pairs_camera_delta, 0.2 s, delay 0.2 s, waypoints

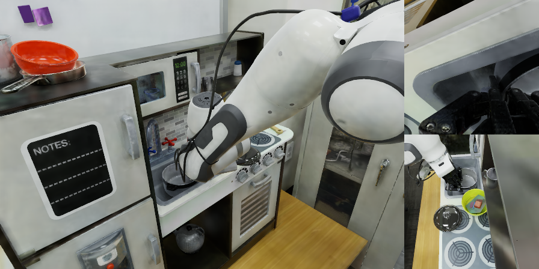R -11 135 884, -6 64 77, -96 16 -21, 7. Camera 584, -4 -88 -48

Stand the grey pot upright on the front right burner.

position x=+3 y=-13 z=-11 rotation rx=-0.3 ry=+0.3 rz=-0.5 grip=-7
